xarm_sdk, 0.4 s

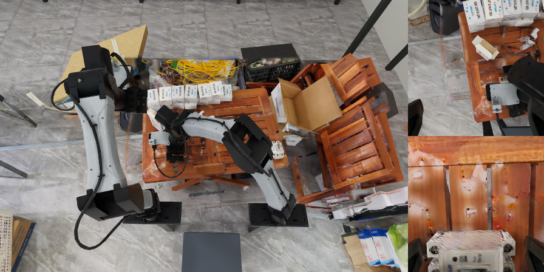R 246 181 22, -3 33 -94, 99 12 0, 97. L 271 278 304, 44 0 -90, 0 -100 -1, 98. Camera -136 36 883, 46 1 -89, 2 -100 0
right.set_servo_cartesian([245.9, 181.1, 22.3, 179.7, -19.7, 96.8])
right.set_gripper_position(843)
left.set_servo_cartesian([271.1, 277.6, 303.6, -179.6, -26.2, -0.4])
left.set_gripper_position(850)

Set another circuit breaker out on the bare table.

right.set_servo_cartesian([250.8, 188.0, 50.7, 180.2, -19.0, 96.6])
right.set_gripper_position(846)
left.set_servo_cartesian([271.2, 277.6, 303.8, -179.6, -26.2, -0.4])
